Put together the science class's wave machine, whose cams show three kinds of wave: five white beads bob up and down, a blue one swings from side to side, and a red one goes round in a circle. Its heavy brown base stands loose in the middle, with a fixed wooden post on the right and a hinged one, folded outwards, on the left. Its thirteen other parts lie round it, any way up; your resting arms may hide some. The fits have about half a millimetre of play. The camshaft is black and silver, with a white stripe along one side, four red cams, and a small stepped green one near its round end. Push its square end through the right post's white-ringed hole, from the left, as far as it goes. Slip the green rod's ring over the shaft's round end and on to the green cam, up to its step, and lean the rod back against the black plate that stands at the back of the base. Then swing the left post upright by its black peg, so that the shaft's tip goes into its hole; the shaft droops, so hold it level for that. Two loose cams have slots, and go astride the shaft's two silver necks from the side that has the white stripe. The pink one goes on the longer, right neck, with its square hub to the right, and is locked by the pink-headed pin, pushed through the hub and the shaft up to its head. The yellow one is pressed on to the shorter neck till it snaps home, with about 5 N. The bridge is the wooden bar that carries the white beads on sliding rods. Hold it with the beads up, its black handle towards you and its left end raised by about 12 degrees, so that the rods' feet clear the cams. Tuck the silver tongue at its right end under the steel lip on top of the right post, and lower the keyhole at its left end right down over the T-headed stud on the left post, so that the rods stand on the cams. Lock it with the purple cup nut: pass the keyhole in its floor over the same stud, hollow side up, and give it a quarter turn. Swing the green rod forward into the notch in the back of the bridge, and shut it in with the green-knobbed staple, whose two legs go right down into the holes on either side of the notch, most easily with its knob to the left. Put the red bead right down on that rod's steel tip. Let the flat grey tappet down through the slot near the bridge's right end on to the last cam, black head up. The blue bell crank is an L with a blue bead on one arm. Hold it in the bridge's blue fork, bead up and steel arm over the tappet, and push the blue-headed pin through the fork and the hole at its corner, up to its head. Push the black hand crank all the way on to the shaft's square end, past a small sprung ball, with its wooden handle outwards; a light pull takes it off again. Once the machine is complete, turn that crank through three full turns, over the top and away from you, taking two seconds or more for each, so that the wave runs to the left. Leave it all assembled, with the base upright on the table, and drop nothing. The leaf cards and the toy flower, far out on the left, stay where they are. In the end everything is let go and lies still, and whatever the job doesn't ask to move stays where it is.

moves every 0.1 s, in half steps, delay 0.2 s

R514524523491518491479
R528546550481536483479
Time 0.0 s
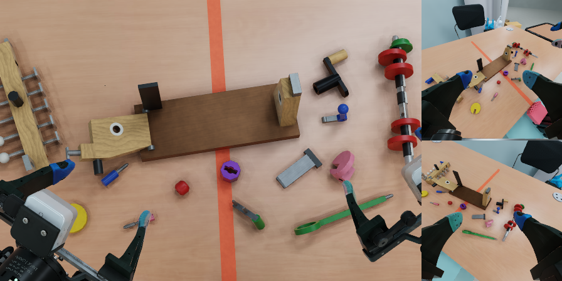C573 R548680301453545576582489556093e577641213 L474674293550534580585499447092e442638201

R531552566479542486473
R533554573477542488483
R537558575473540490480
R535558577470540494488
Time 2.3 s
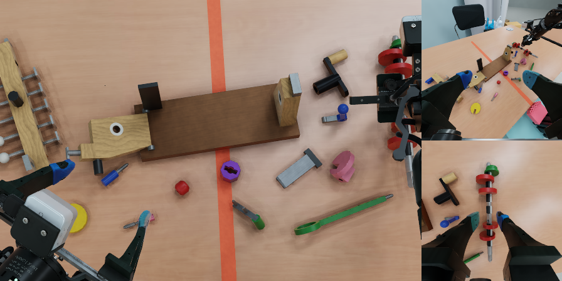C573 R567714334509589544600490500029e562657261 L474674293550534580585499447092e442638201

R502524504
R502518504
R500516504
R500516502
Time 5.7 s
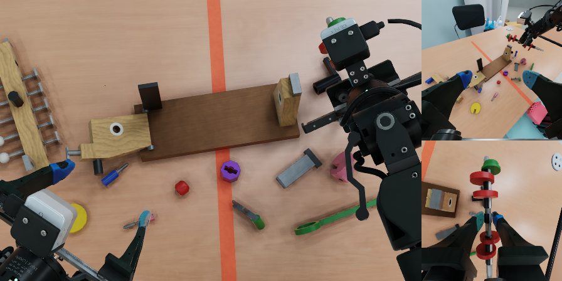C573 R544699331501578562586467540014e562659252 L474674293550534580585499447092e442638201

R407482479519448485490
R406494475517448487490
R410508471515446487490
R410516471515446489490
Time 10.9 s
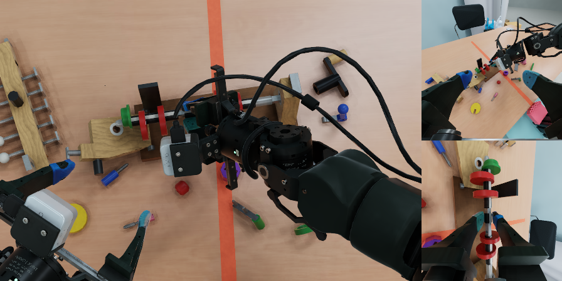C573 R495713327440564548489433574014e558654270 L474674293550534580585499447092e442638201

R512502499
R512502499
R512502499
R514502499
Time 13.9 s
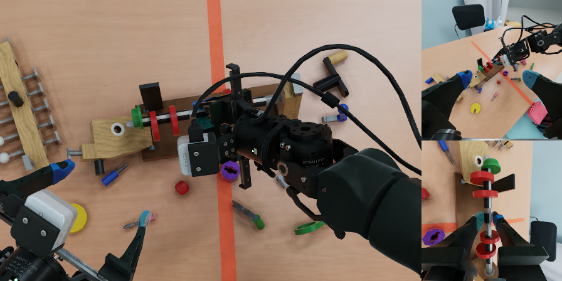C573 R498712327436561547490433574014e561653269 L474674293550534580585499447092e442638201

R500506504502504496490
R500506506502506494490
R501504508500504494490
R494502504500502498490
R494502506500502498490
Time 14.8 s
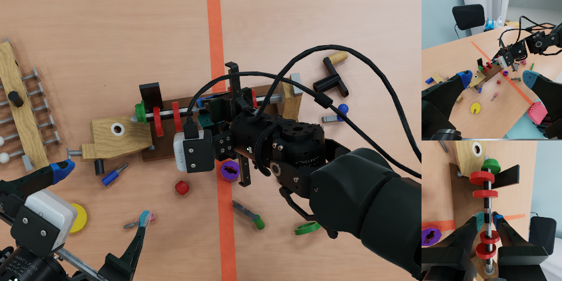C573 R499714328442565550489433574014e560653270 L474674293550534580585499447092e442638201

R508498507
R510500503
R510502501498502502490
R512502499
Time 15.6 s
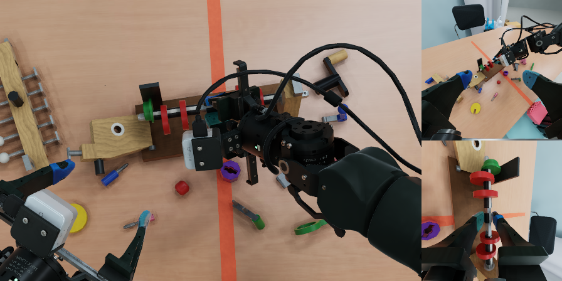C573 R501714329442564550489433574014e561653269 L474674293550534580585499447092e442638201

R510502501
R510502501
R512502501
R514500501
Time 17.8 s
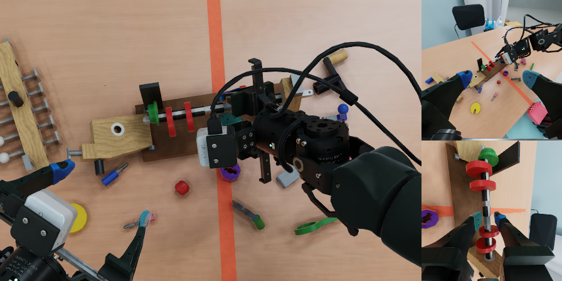C573 R506714330443565551490433574021e564652269 L474674293550534580585499447092e442638201

R509488491
R519478483
R534478474496498496500
R540478471494498496500
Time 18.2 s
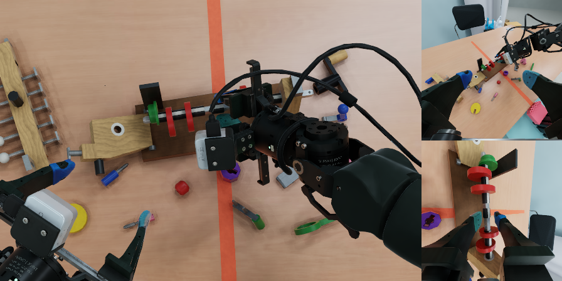C573 R506712328442564551490433573021e567652268 L474674293550534580585499447092e442638201

R547486461490496493500
R556496452485494489500
R560500450481494487500
R538498471488496493500
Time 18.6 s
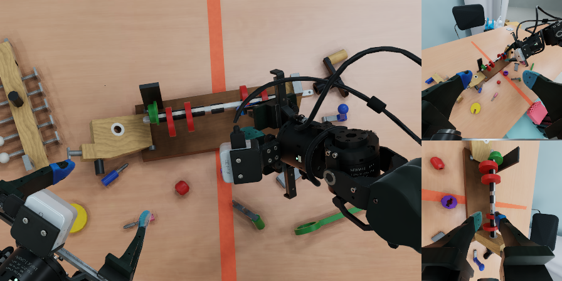C573 R516709320444570544484439578021e576648264 L474674293550534580585499447092e442638201

R534502468488496493500
R542506453482494493500
R554512442481492489500
R539508461487496491500
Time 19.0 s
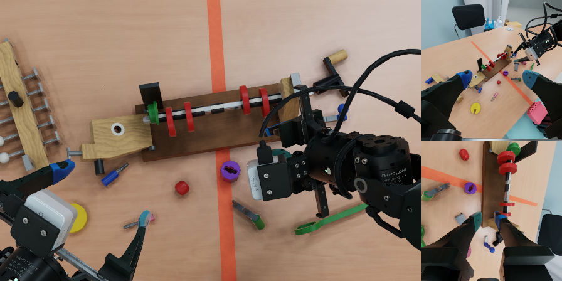C573 R524709312447577535479448583021e582644261 L474674293550534580585499447092e442638201

R535510460486496493500
R542514451482496493500
R554520446481496489500
R537514461486498493500
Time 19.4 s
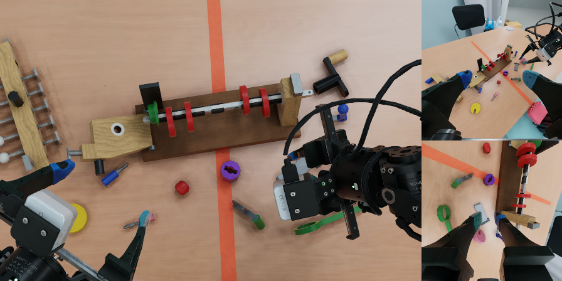C573 R532711304451583525474458587021e587640258 L474674293550534580585499447092e442638201

R526510468488498495500e512480501
R526512470488496495500e512482503
R528510476490496493500
R523506486494498496500
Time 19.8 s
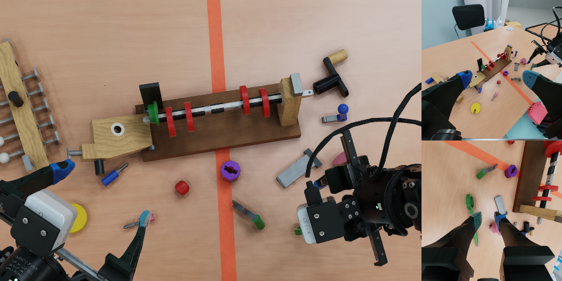C573 R539714295454587515470469590021e590637257 L474674293550534580585499447092e442638201

R523506490496500496500
R519506489494500496500
R517506489494500496500
R517506487494498496500
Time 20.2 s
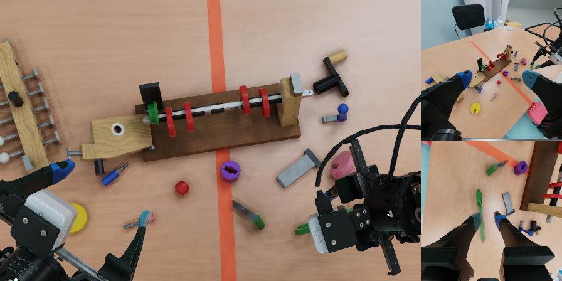C573 R542715294455588513469471591021e592635257 L474674293550534580585499447092e442638201

R517506487496500496500
R517508487496500496500
R513506489
R508504495
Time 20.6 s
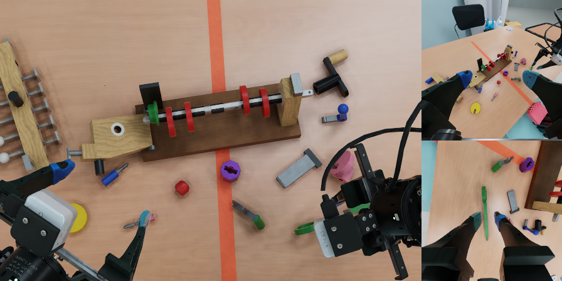C573 R544715292456589510468474591021e592634256 L474674293550534580585499447092e442638201

R506502496
R506502498
R506502498
R506502498
R504502500
hold
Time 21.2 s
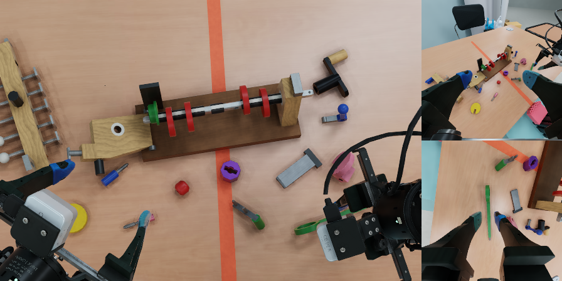C573 R544716291457590509468475592021e592634256 L474674293550534580585499447092e442638201

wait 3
R496502504
R492506505
R487508507500498502500
R487508509
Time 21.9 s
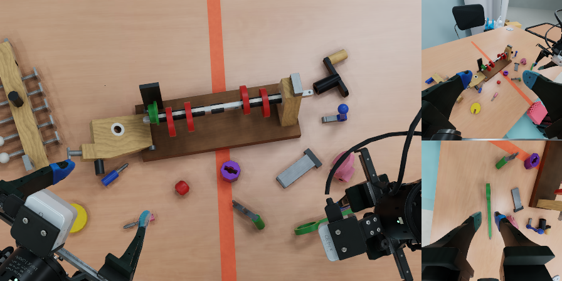C573 R544717291457590509469475592021e592635256 L474674293550534580585499447092e442638201

R491510507
R494510504
R494512502
R494508502
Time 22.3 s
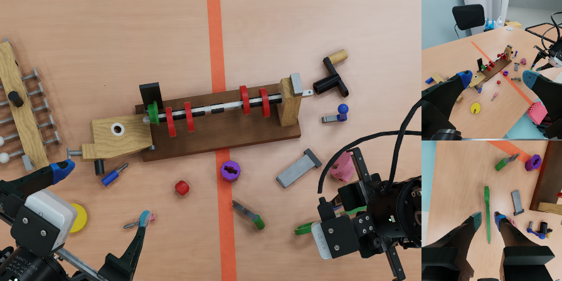C573 R543719291457590508468476592021e590637257 L474674293550534580585499447092e442638201

R494510502502500504500
R494512504
R496514504
R494512502
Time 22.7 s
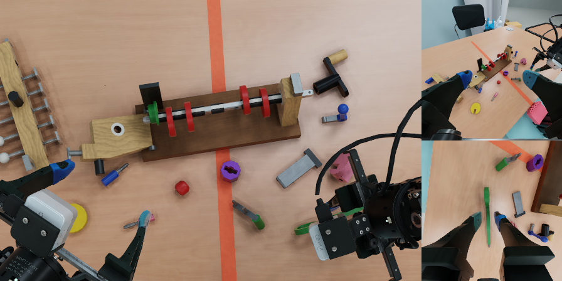C573 R542721292456589509468475591021e589638257 L474674293550534580585499447092e442638201

R494512502
R496512502
R494512502
R496514504
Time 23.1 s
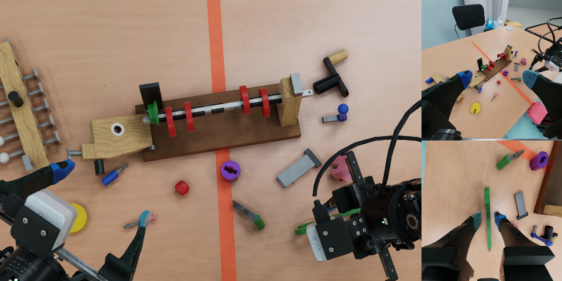C573 R542724292456589509468475591021e588640258 L474674293550534580585499447092e442638201

R494512502
R496504502
R496500502
R496498502
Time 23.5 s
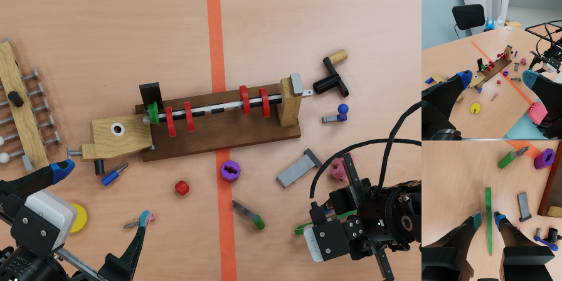C573 R541726292456589509468475591021e587641258 L474674293550534580585499447092e442638201

R496498504
R498498502
R496498502
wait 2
R500500502500500500479
R500500502500500500479
R498500500500500500491
R498500500500500500494
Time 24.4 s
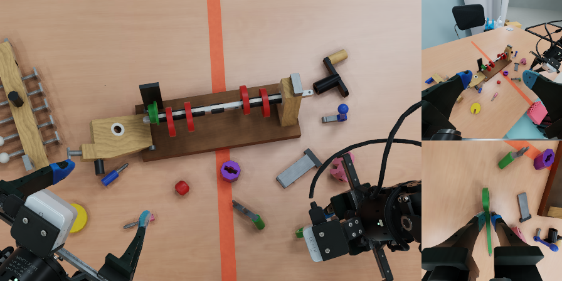C573 R541726292456589509468475591007e587641258 L474674293550534580585499447092e442638201

R500500500500500500494
R500500500500500500494
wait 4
R500470506496506500494 L512506503519502513474
R497442510492512501494 L522514504536506527474
R479436509481526507494 L530520502540506527468
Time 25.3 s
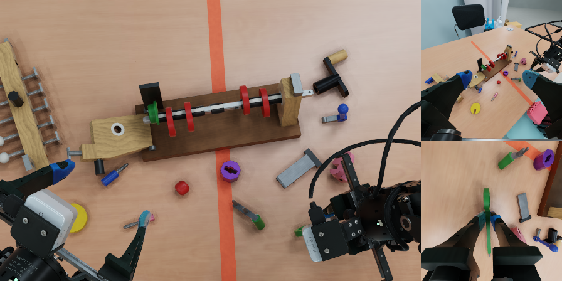C573 R541725291456590508469477592007e587641258 L474674294549532581584507446081e444639201

R464446503469536508494 L528518504542506527481
R454454497465538510494 L530518504544506529479
R452460495463538509494e495498520 L528520504544506529487
R456462493463538509494e494494526 L530520504542506529484
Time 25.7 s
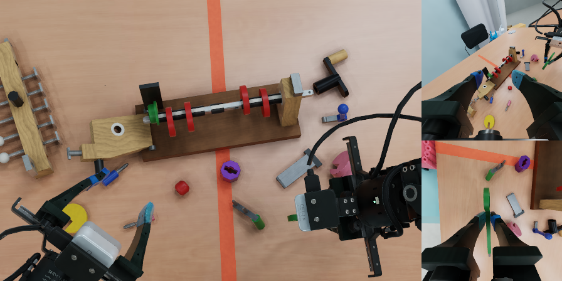C573 R535713292454589502494495600007e588639258 L480677294548516586576541450045e448643202

R460462501465538508494 L528520506542506529489
R458462505465540510494 L530520506542506529487
R455462507465540510494 L530522506542506529492
R455464511465540510494 L518514503525504516495
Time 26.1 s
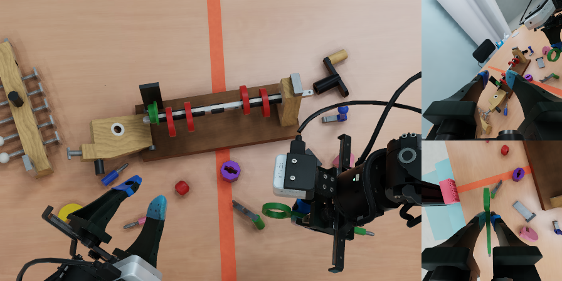C573 R526706289447584491522525594007e587639261 L485679295550499586561571465026e451648206

R455466513465540510494 L506506502506500504500
R457468517465540508494
R460472521463542507494
R458472525463542509494
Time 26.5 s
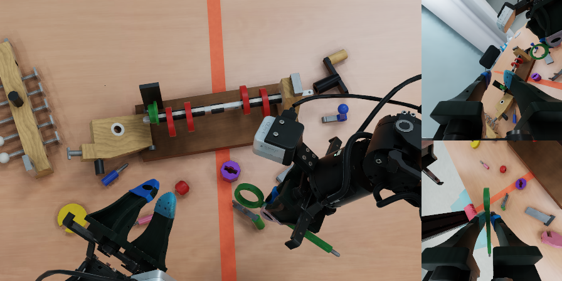C573 R516699290438577486545550574007e583642264 L488681296552494585556578471021e453651209

R460474525463542507494
R458476529463542507494
R458478531463542509494e456538493
R458478533463542509494e445546484
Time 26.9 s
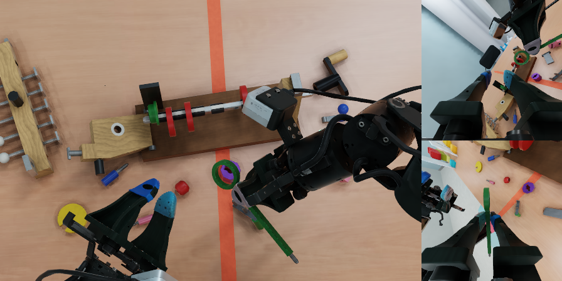C573 R507693294429569486560569541007e578646265 L488681296552494585556578472021e453651209

R456480529461544511494
R458484529459544511494
R458482531459542509494
R458482531459542509494
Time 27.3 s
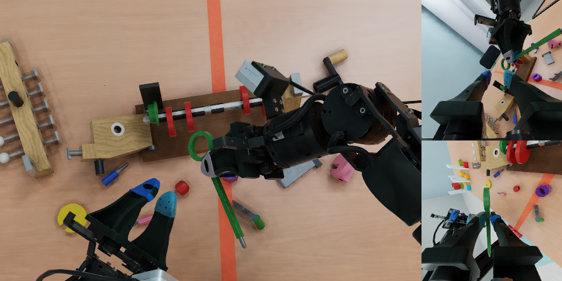C573 R497688301422562491562579503007e568653264 L488681296552494585556578472021e453651209

R456480531459542511494
R475490518475526508494
R494498506492510503494
R504506500
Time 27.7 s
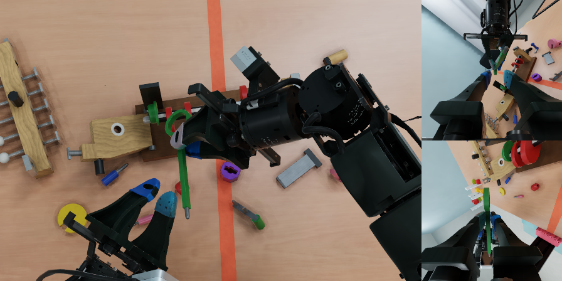C573 R488684307416555497553579470007e559657263 L488681296552494585556578472021e453651209

R504504498
R504502500
R504504500
hold
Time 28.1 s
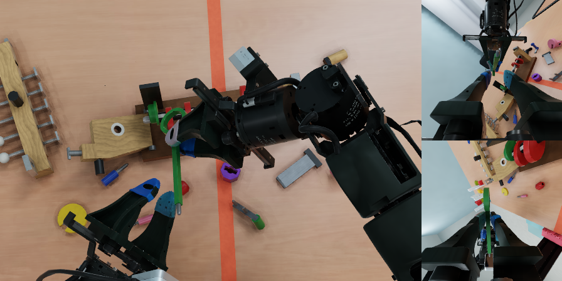C573 R489684307417555498553579468007e558657263 L488681296552494585556578472021e454652209

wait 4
L505504514
L508506527
L506504527502502500500
L506504523
L507504521
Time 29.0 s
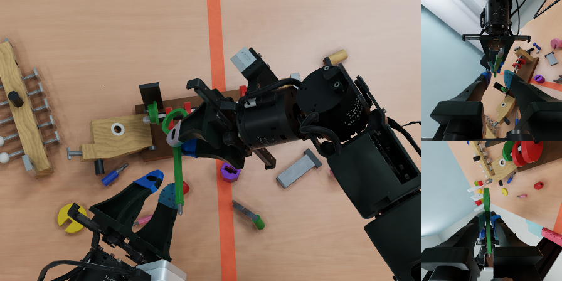C573 R489684307417555498553579468007e558657263 L489681299552493585556578473021e454653211

L507502519
L505504514
L507504513
L507502513
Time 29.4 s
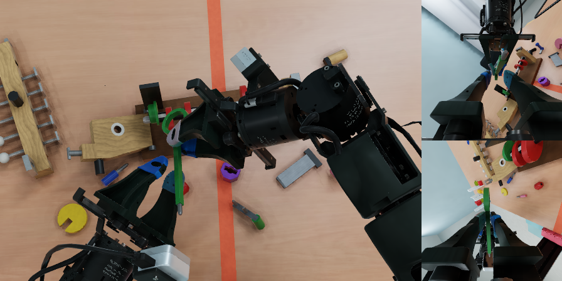C573 R489684307417555498553579468007e558657263 L490681303552492585555579473021e455655214

L507500515
L505502510
L504502504
L502504500
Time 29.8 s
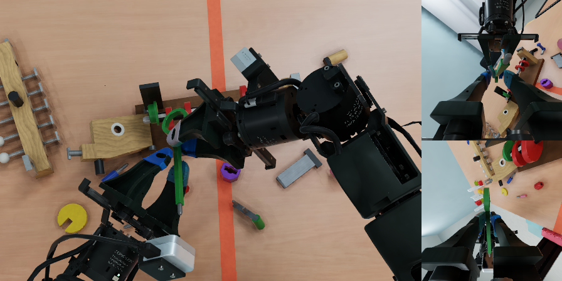C573 R489684307417555498553579468007e558657263 L491681305552492585555579473021e455656215

hold
hold
L500502500500500498479
L500502500500500498479
L500500502500500500491
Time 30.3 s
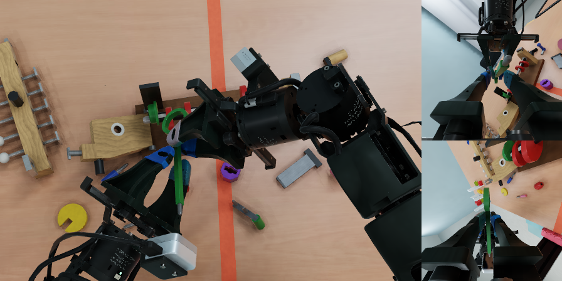C573 R489684307417555498553579468007e558657263 L492682305552493585555578472009e456656216

L500500500500500500494
L500500500500500500494
L500500500500500500494
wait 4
R498498500500498500514
R498498500500498500512
R500500498500500500508
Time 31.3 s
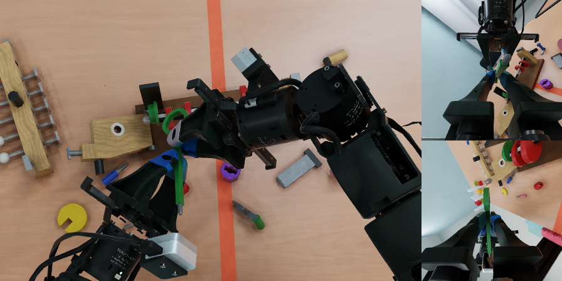C573 R489685307417555498553578468009e558657263 L492682305552493585556578472006e456656216

hold
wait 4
R518488497
R536478495500498498500
R554484498519498493507 L477500512483486491494
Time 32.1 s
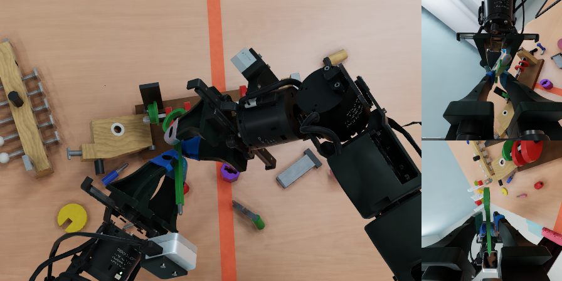C573 R490684306417555498553579468018e560657262 L492682305552493585556578472006e456656215

R562494500537498491507e527506456 L456498525467472484494
R564504499547498487512e523510437 L446492528461466481494
R560506498551500490509 L446492526461468481494
R560508496555498488511 L448492526463466481494
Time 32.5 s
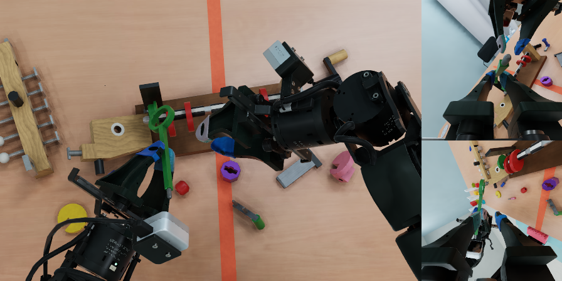C573 R502682307420559509558580486028e566657255 L485683309539507592567567467006e457656214

R564512497555498486507 L448494526463466481494
R562510496555498486509e521492429 L458498527461466481494
R563510494553498486506e515490429 L460500529463466483494
R560508496553500488507 L472500532465468481494
